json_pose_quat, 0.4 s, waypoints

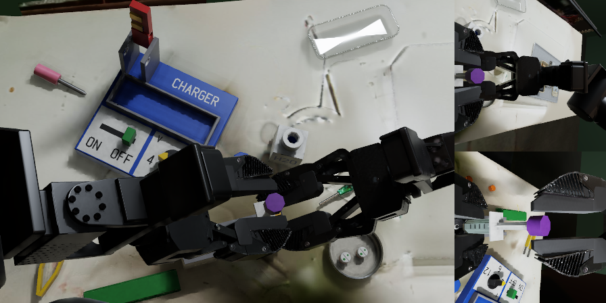R 296 -109 104, -21 86 -47, 97 24 0, 20. L 293 -97 197, 20 -80 -57, -97 -24 0, 28. Camera 139 7 857, 31 -8 -95, -2 -100 8
{"right": {"position": [0.296, -0.109, 0.104], "rotation": [0.402, -0.530, -0.676, -0.318], "gripper": 0.020}, "left": {"position": [0.293, -0.097, 0.197], "rotation": [0.285, 0.697, -0.545, 0.369], "gripper": 0.028}}

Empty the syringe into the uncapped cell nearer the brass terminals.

{"right": {"position": [0.296, -0.110, 0.103], "rotation": [0.402, -0.530, -0.676, -0.317], "gripper": 0.007}, "left": {"position": [0.292, -0.097, 0.197], "rotation": [0.282, 0.698, -0.546, 0.367], "gripper": 0.008}}
